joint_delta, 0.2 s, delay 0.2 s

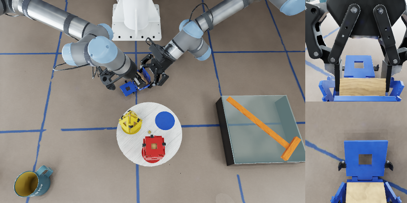R joints 30 -48 78 -62 128 -222, 392 11 65, -20 37 -91, -88 -48 0, 58. L joints -17 -118 -77 -168 -84 -20, 383 28 31, 38 -67 -63, -87 -49 0, 88. Camera 846 8 819, -41 7 -91, 5 100 5

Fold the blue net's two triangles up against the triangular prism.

R500500500500500500460 L501501498498500498499
